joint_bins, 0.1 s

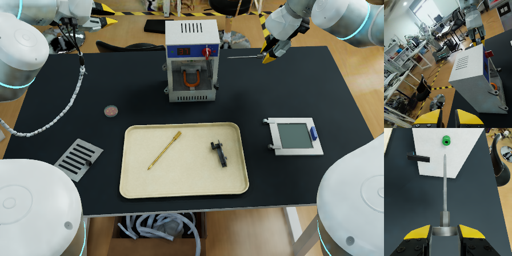R joints -110 51 -26 78 -31 43 -5, 935 -255 151, 13 43 -89, 99 3 16, 32. L joints 100 75 17 115 33 78 12, 871 214 347, 60 -63 -49, -77 -28 -57, 15. Camera 76 26 857, 62 -3 -79, -4 -100 1

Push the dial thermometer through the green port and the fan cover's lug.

128 127 129 129 128 129 130 0 128 128 128 128 128 128 128 28
